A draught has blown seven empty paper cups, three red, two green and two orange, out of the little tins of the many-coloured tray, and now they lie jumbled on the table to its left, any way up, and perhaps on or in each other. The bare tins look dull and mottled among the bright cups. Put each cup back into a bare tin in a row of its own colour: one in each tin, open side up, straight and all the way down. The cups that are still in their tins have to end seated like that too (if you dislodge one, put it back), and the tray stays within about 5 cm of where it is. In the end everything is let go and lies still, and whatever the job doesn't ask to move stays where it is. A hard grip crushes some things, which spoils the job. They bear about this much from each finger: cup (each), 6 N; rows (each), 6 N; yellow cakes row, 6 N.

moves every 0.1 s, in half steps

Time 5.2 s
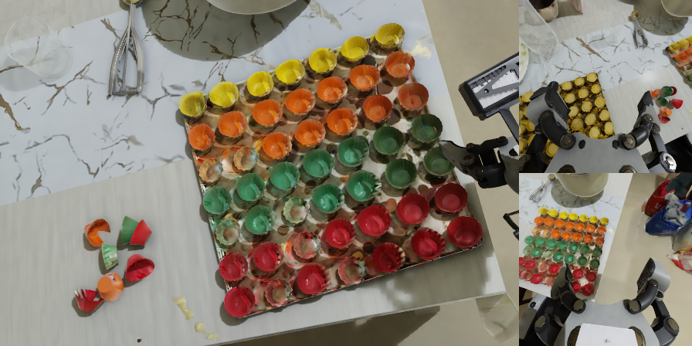C567 R512677317462555575590501545121e525668197 L316674310517558580598499480121e351662200

L517508489497504501460
L531516480492506503460
L559532463490508505460e499492440
L578540453490510503461e504492420
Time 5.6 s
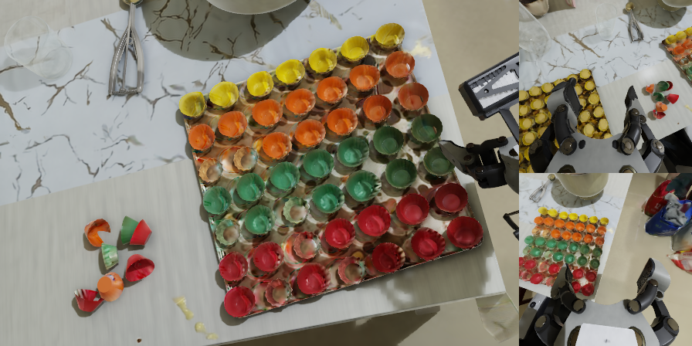C567 R512677317462555575590501545121e525668197 L324677305519561577597500476071e352662194

L589554440486512503473
L591552440488512504487
L591552440488510504500
L591554440489510502500e535490430
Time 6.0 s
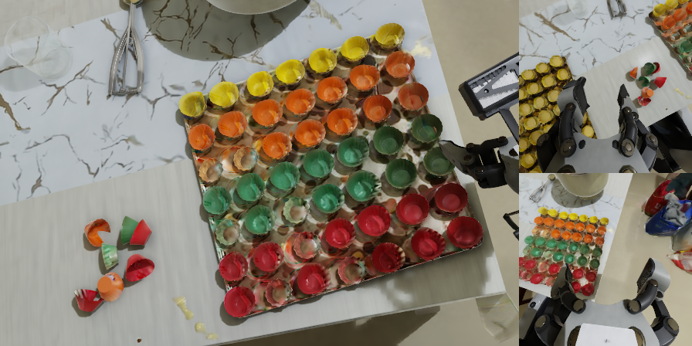C567 R512677317462555575590501545121e525668197 L342687294522568570595501469052e360662181

L591556440490510503500e531484428
L590560438488510504500
L590562442489510502500
L587564445490510503500
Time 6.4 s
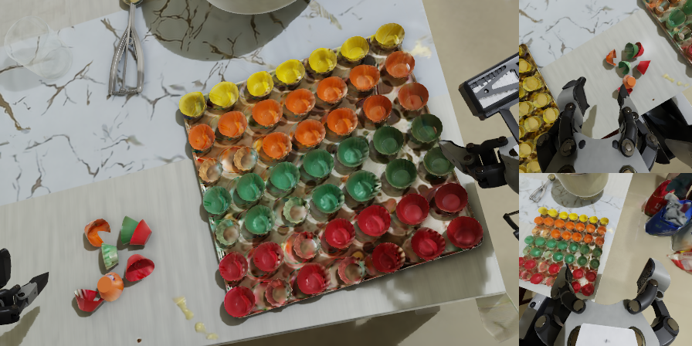C567 R512677317462555575590501545121e525668197 L359699283524574563593502462052e367660169

L576568452491508501500e524478454
L565566458491506501500e508478462
L539556470493506502500
L523542483
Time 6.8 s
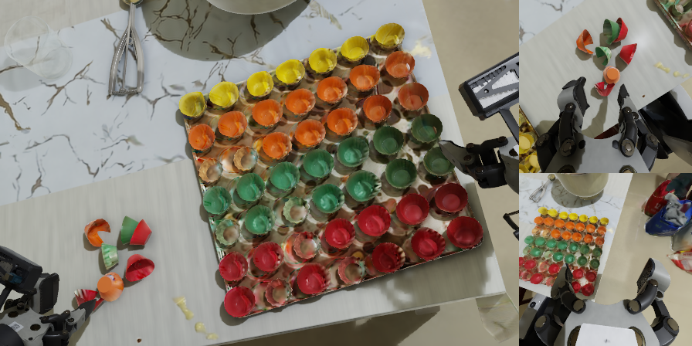C567 R512677317462555575590501545121e525668197 L369710276526576559591501458052e371657163

L507522494
L504508495e490496498
L503502499e489496500
L503502499
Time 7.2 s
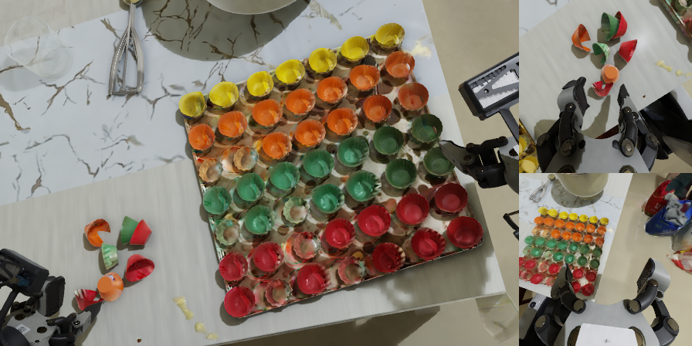C567 R512677317462555575590501545121e525668197 L370712276526577559591501458052e370656162

hold
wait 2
L498506499
L497512501498496499500
L497514501
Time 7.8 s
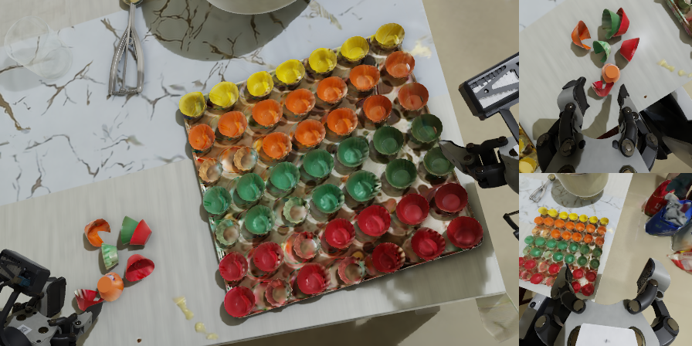C567 R512677317462555575590501545121e525668197 L369714276526577559591500460052e370656162

L501514503
L499512502
L502512501e493496497
L502512501e491496496
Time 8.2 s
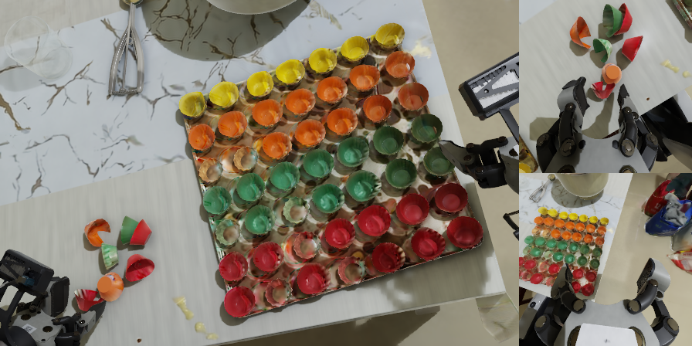C567 R512677317462555575590501545121e525668197 L370716276525577559592500460052e370657163

L501512498
L499512497
L500514500
L500510500500498500495
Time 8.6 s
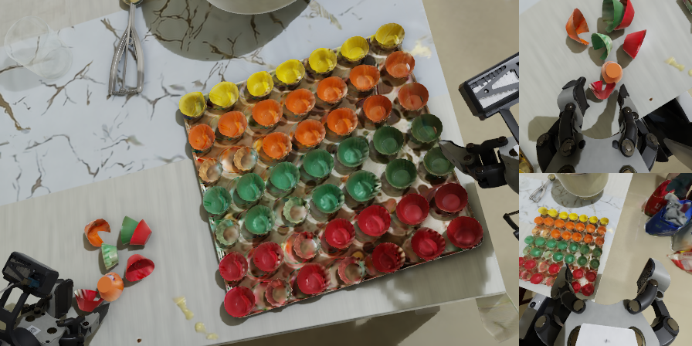C567 R512677317462555575590501545121e525668197 L369719276525577559592500460051e369657163

L500502500500498500495
L502500501500500500495
L500500500500500500495
L500500500500500500495
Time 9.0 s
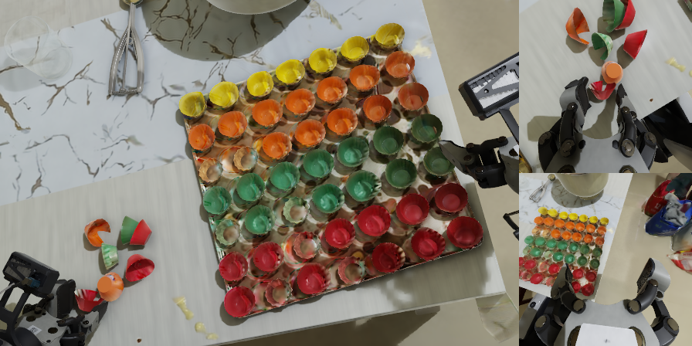C567 R512677317462555575590501545121e525668197 L369719276525577559592500461044e370657163

L500500500500500500495
L500500500500500500495
L500500500500500500495
L500500500500500500495
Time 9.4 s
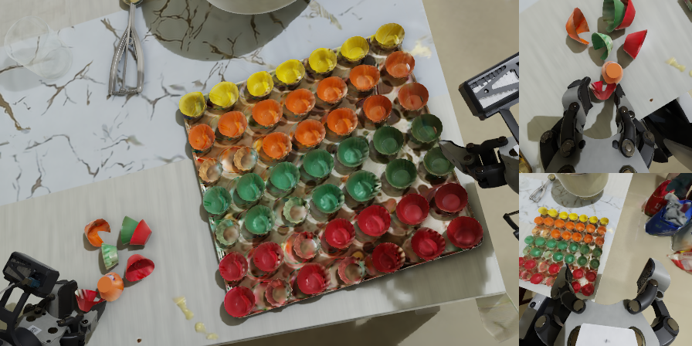C567 R512677317462555575590501545121e525668197 L369719276525577559592500461037e370657163

L500500500500500500495
L500500500500500500495
L500500500500500500495
L500500500500500500495
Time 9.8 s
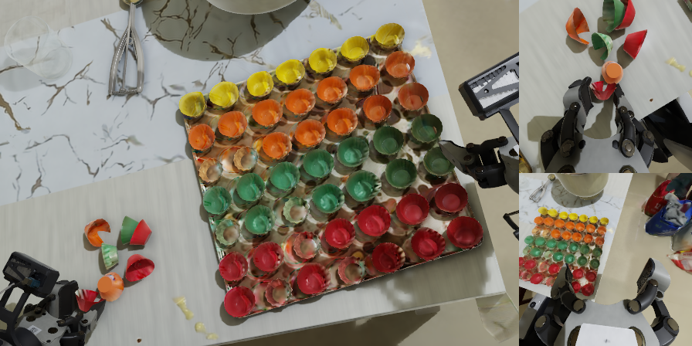C567 R512677317462555575590501545121e525668197 L369719276525577559592500461036e370657163

L500500500500500500509
hold
hold
hold
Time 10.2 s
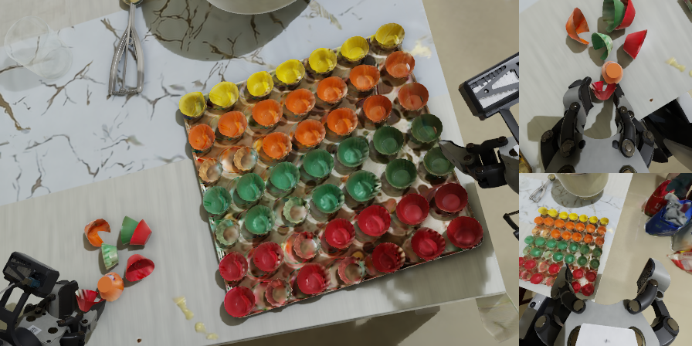C567 R512677317462555575590501545121e525668197 L369719276525577559592500461036e370657163

R486502497492496503460 L500484500
R474504495483492506460 L500470500
R444506490476488508460 L511454506509510499500
R418508486473486509462 L522448510514520497500
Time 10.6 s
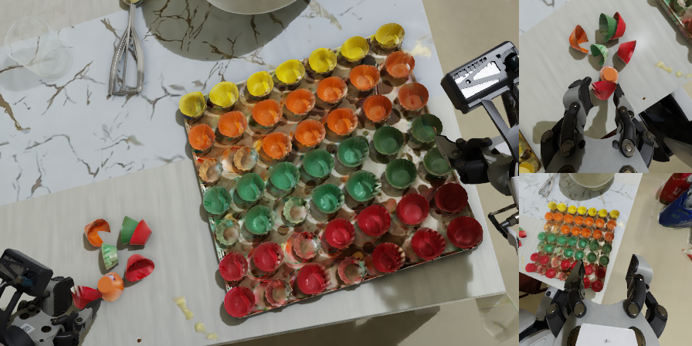C567 R504679314455563564587513548072e529668202 L372712277529575560590501456036e368656162

R398508483473484509474e549494546 L536456518516524497500
R392508480473484509487e555490553 L548466527519526496500e453490512
R393514477472480506500 L559476531517528496500e445492520
R393514479473482509500 L560486527516528497500
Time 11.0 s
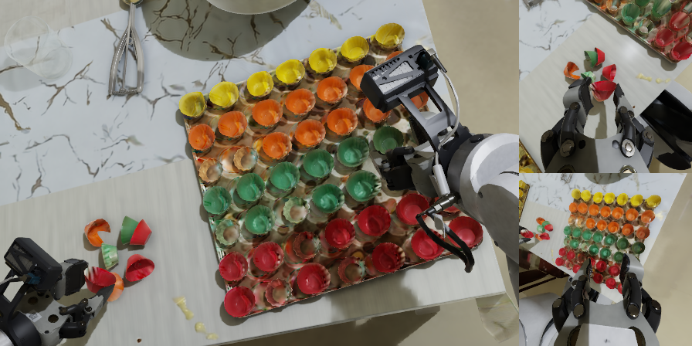C567 R482681310445571544580530552052e535668213 L382706282542566562580505440036e360654165

R391514482475486510500e517500568 L564486529517528496500
R390514480475486510500e518496571 L563488530515528495500e455502539
R395520477476484508500 L563490532517526496500e448500547
R393518479476486508500 L564494529516528497500
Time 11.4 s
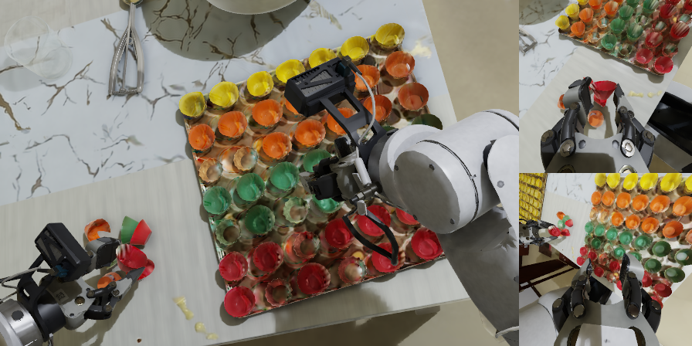C567 R461685305437573525573545552052e534669226 L395703288557557560567510427036e353656173

R388518479475486510500e476504570 L566496529516526497500
R388518479475486510500e478498571 L566492534517526496500
R396526480476486506500 L568492530515526495500e465504564
R392524480477488509500 L567492532517526496500e461500569
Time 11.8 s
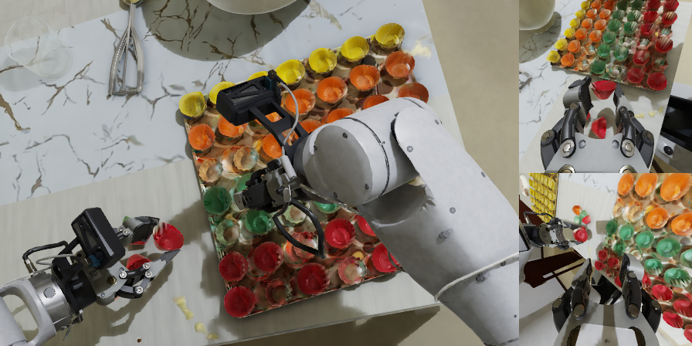C567 R439689301431572506565558549052e527670238 L409701295569548554553518417036e350658184

R399524479477488510500e456500549 L559494525516526497500
R409526480477488509500e466494549 L554490522514522497500
R443528493489494502500 L539488517508514497500
R461520496 L525488512503506499500e480492531
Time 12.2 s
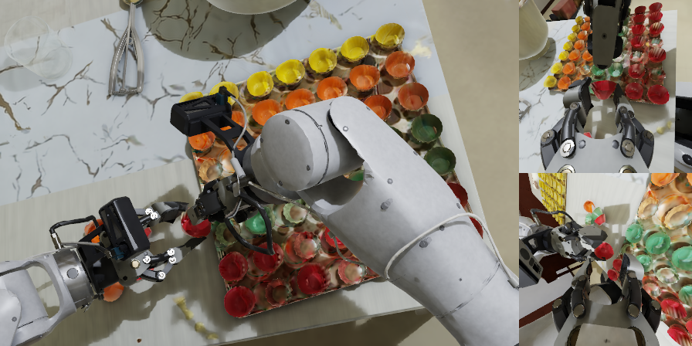C567 R424694298428569493559567545052e520670245 L418699299577542549543523413036e348660193

R480510497e504494512 L513494505e476488519
R493502497e510494512
R504502501
hold
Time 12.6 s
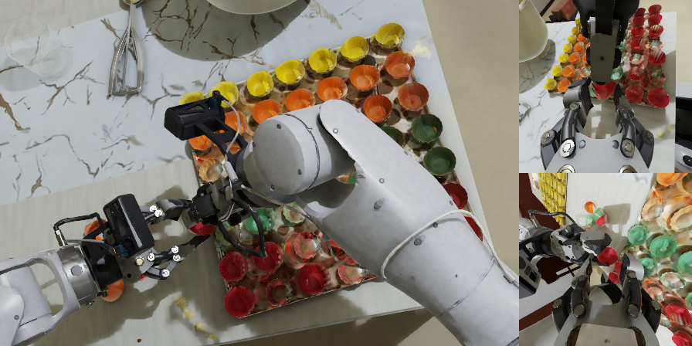C567 R422695297427568493559567545052e520670247 L419699299577542548542523412036e346658195

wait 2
R498506499
R493510497
R489514496
R485514494e511492515
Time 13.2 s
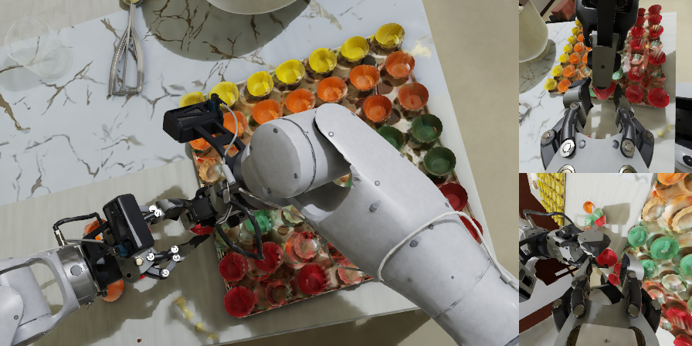C567 R420697297427568494559567545052e520670247 L419699299577542548542524412036e346658195

R487514495e514490518
R496516499
R496508499498500499495
R498502499498500499495
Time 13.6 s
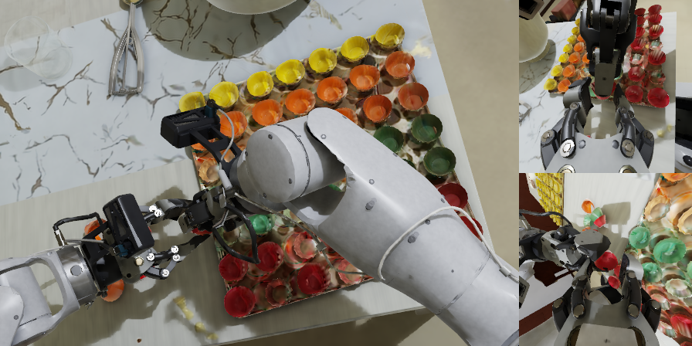C567 R419699296428569493559567545050e522669249 L419699299577542548542524412036e346658195

R498500499499500502495
R498500499499498502495
R498500499500500500495
R500500500500500500495
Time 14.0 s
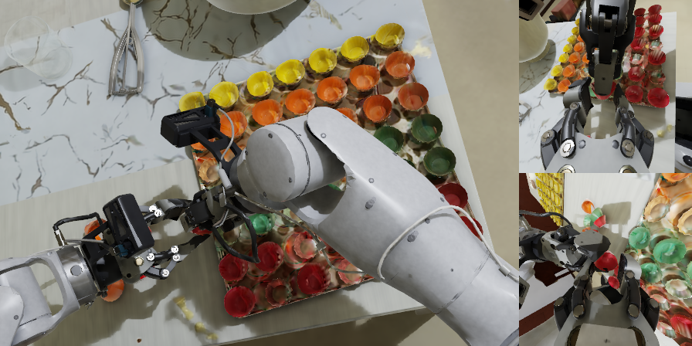C567 R419699296427569493559567545043e522669249 L419699299577542548542524412036e346658195

R498498499500500500495
R498500499500500500495
R500500500500500500495
R501500498500500500495
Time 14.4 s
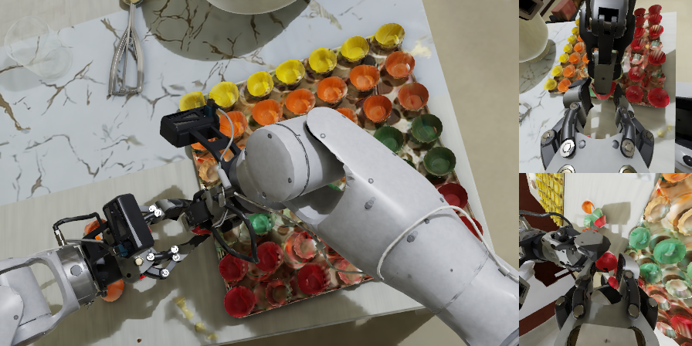C567 R419699297428569493559567545038e522669249 L419699299577542548542524412036e346658195

R499500497500500500495
R498500499500500500495
R498500499500500500495
R498500499500500500495
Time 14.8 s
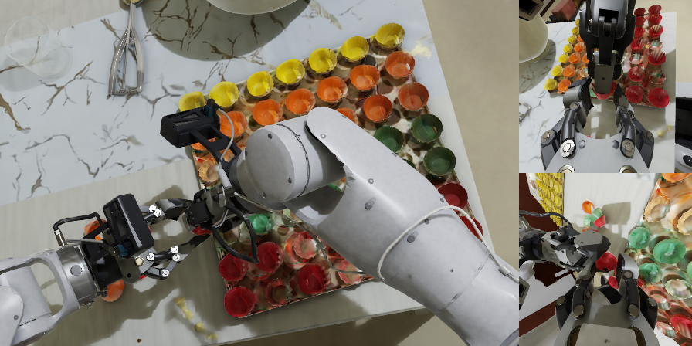C567 R419699296428569493559567545036e522669249 L419699299577542548542524412036e346658195

R498500499500500500509
R498500499
R498498499
R500498500
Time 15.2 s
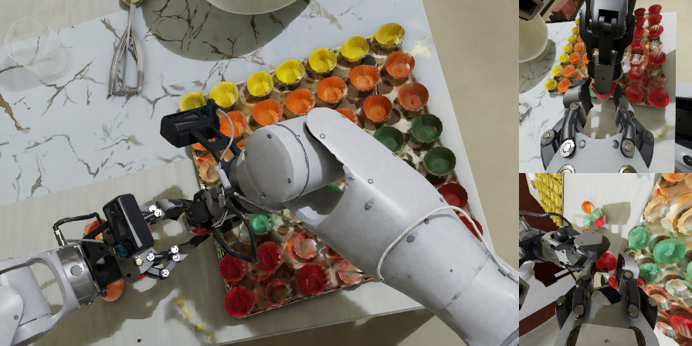C567 R419699296428569493560567545036e522669249 L419699299577542548542524412036e346658195

R501498498 L500500500500500500514
R501498498 L500500500500500500509
R502502501
R501502503
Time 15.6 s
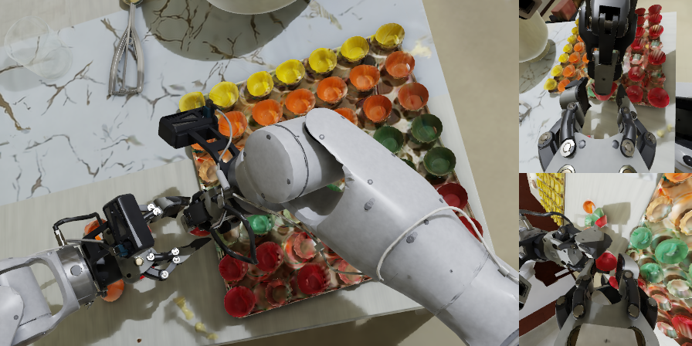C567 R419698296427568493559567545036e522668249 L419699299577542548542524412045e345658194

R502502501
hold
R518488503501498496500 L482492491
R535474503502494494500 L467482481499498502500
R563470498509486482500 L439484470486486508500
R585474491515480471500e570452548 L422486462476476512500e453448450
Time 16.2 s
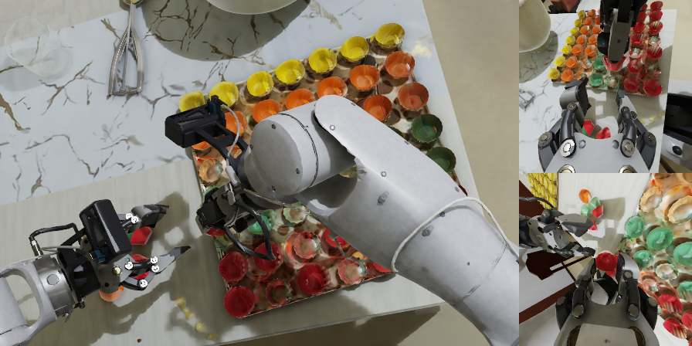C567 R427694294434575490561561551036e527665252 L411696295572548550548519414045e341654189

R594486482519476467500e580440549 L415496459473472515500e453442450
R603500477521472461500 L416508457470472518500
R601512470519472460500 L416518462468468518500
R597516470519472462500 L417520464468468518500
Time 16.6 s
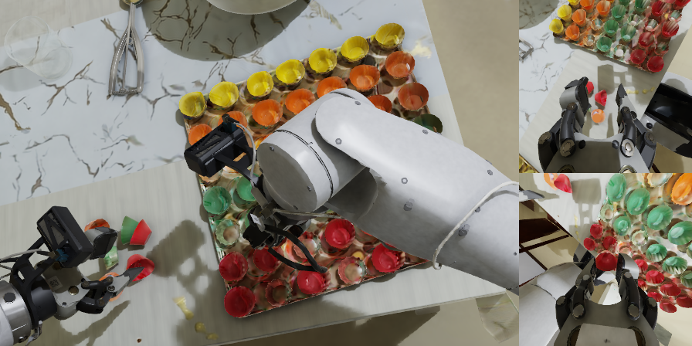C567 R447695289458590490562536570036e540655259 L393698287553568552565507424045e334644181

R594528467519472462500e556440521 L423532466468468518500
R591536468519472462500e555432525 L426538470469468520500
R580546475517474466500 L441548475470472517500
R566552478516478470500 L453554482474476513500
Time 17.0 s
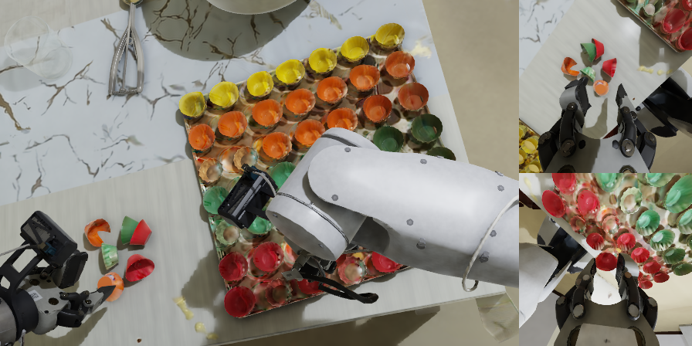C567 R464703283483599497553512584036e549646262 L378707281531584544580502440045e333642180

R539548481507486481500 L474548490485484507500
R519538490502494490500e505480515 L491536496495494502500
R506520500e503482516 L498520499
R505506504 L500506500
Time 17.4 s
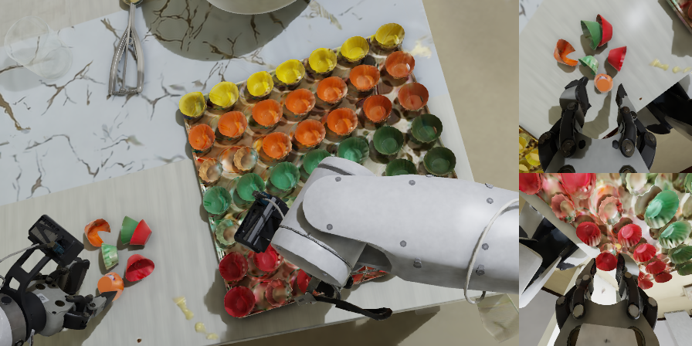C567 R468710280490600498550507587036e550643263 L376714280527587541583501444045e335645181

R500500504
hold
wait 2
R500504500 L500504500
R500508500 L500510500
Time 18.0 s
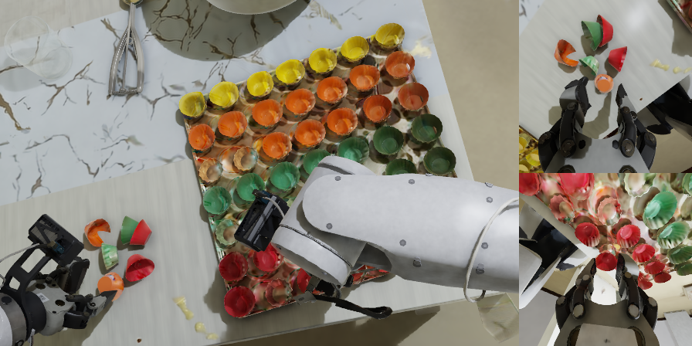C567 R468710281490600498550506586036e550642264 L376714281527587541583501444045e335645181

R500508500 L502508501
R500510500e504476519 L502508501
R500510500e502472522 L502510501
R506510507 L502512501
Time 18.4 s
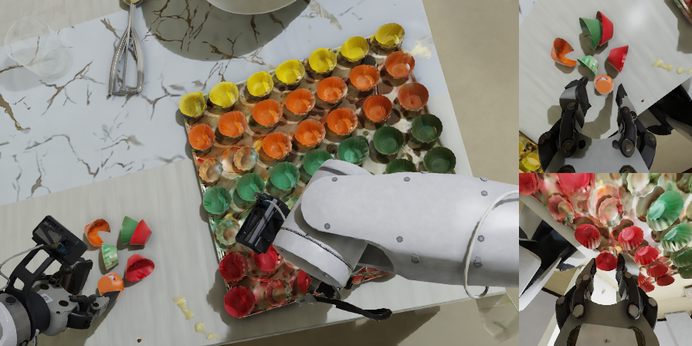C567 R468712281490599498550507586036e550640266 L376716281527587541583501444045e335645181

R503510503 L502512501
R502512501 L500512500
R500512500e499484513 L501512498
R498512499e498480516 L500512500
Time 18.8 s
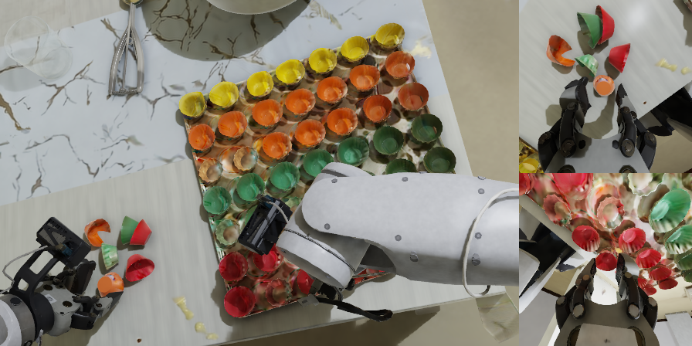C567 R468714281490599498550507586036e549639267 L376718281527587541583501444045e336646181

R502510505 L502512501
R501506503 L502508501
R500502500500498500515 L503502499500500500495
R498500499500498500515 L500500500500500500495
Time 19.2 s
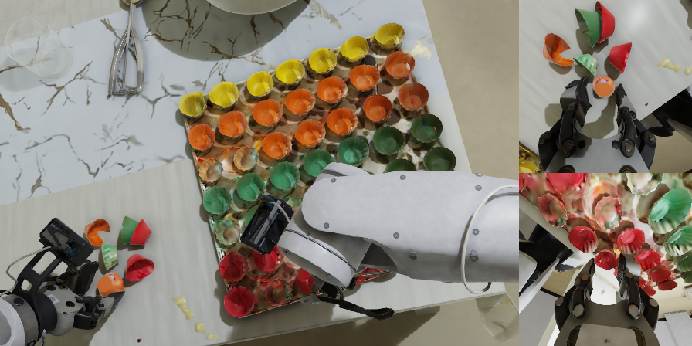C567 R468715281490600498550506586045e549638268 L376719281527587541583501444042e336647181

R498500499500500500510 L500500500500500500495
L501500498500500500495
L501500498500500500495
L500500500500500500495
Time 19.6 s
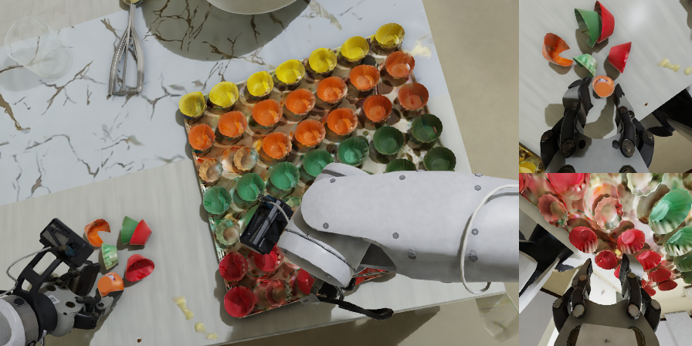C567 R468715281490600498550506586050e549638268 L376719281527587541583501444036e336647181

L500500500500500500495
L500500500500500500495
L500500500500500500495
L500500500500500500495
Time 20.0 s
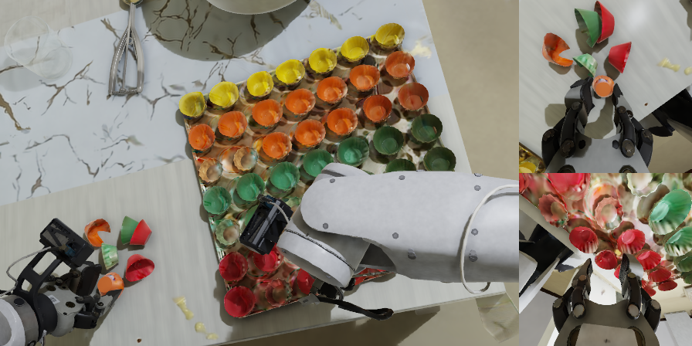C567 R468715281490600498550506586050e549638268 L376719281527587541583501444030e336647181

L500500500500500500495
L500500500500500500495
L500500500500500500495
L500500500500500500509
